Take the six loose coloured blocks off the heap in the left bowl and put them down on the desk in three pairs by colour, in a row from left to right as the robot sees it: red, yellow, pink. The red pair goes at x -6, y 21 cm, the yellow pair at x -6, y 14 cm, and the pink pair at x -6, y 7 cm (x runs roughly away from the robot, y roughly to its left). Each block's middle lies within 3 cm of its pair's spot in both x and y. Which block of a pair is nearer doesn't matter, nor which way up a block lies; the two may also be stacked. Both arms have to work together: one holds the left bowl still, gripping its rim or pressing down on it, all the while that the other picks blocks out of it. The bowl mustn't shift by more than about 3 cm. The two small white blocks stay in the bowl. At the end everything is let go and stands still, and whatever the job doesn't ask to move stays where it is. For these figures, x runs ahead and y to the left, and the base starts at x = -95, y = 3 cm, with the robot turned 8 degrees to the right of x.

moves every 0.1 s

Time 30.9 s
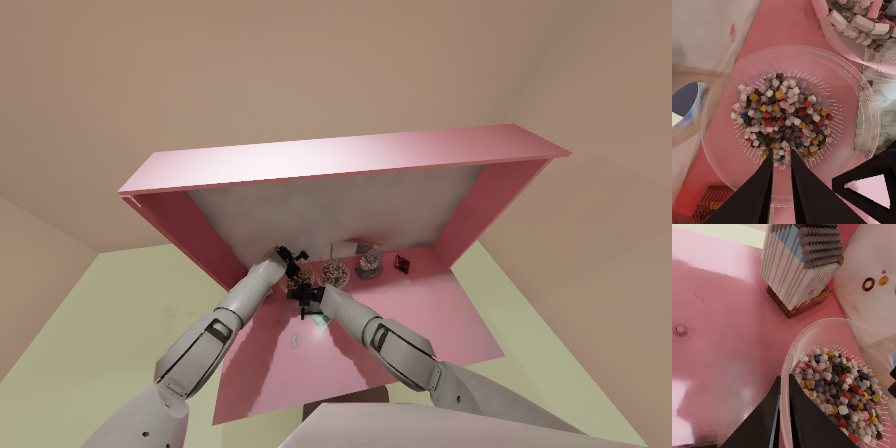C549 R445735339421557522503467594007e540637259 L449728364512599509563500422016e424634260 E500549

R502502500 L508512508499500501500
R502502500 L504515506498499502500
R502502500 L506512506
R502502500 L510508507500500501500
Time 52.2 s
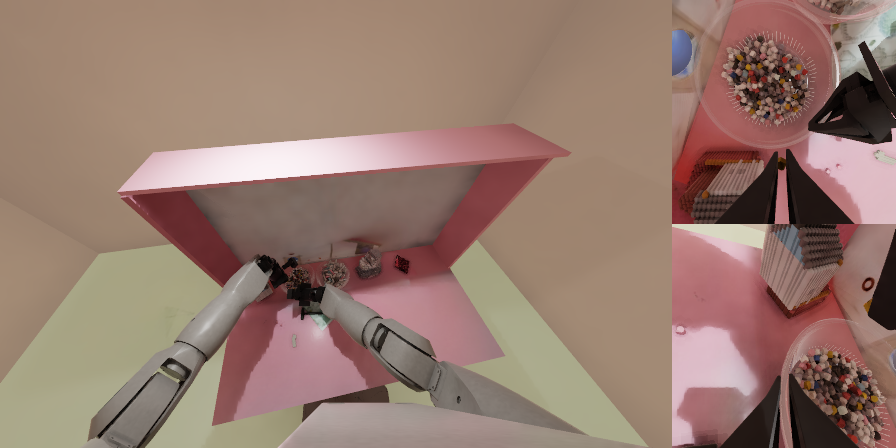C549 R445735339421557522503467594007e540637259 L438716347517598513559500419007e406634238 E500549

R502502500 L476491470499496500500
R502502500 L476492469500496500500e483497466
R503502500 L476496468500497500500e486498465
R502502500 L479502465499497500500
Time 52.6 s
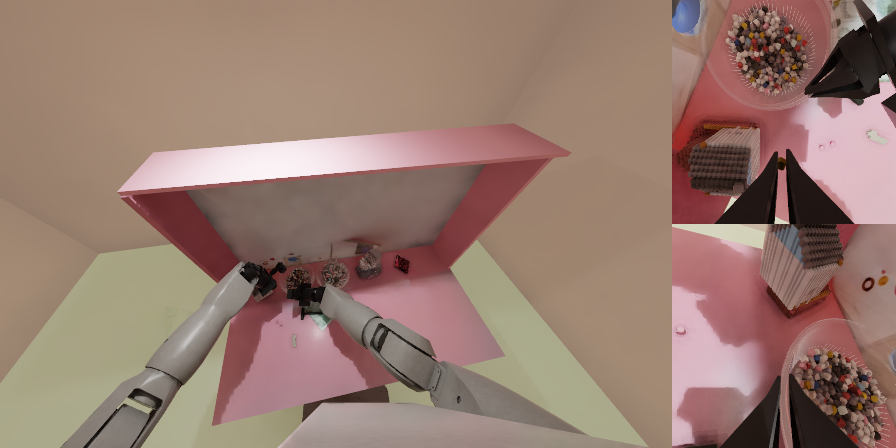C549 R445735339421557522503467594007e540637259 L428712337517597515564501423007e399632226 E500549

R503502500 L482512464498497501500
R502502500 L483517466498496500500
R502502500 L485523471499496500500
R502502500 L488526473499497500500
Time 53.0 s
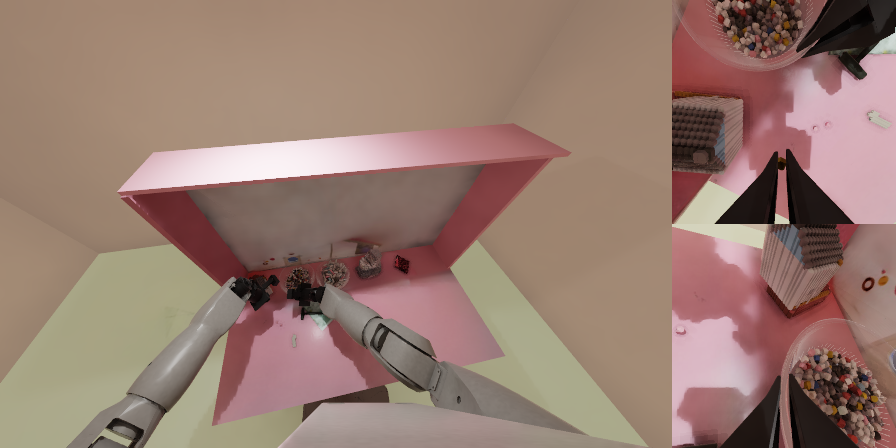C549 R445735339421557522503467594007e540637259 L422719325515598514567501426007e397632215 E500549

R502502500 L490528475499497500500
R502502500 L492530476499496499500
R502502500 L493531476499496499500
R502502500 L494532476499496499500
